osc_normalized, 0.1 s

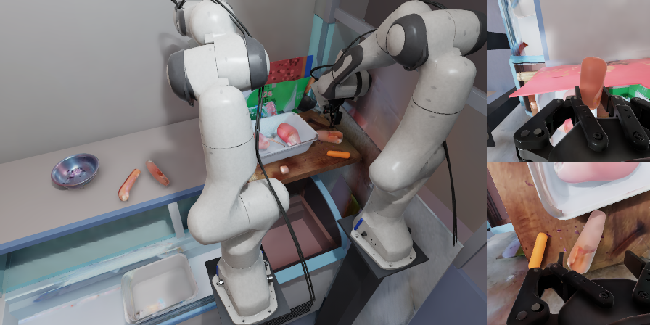R 487 -328 600, 13 -2 -99, 97 -19 13, 87. L 610 122 794, -9 2 -100, 99 -7 -9, 33. Camera -427 391 1422, 67 -24 -70, -33 -94 0

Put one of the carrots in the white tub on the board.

[-0.015, -0.047, -0.004, -0.030, -0.018, -0.142, -1.00, -0.081, -0.139, 0.000, 0.002, 0.021, -0.122, 1.00]
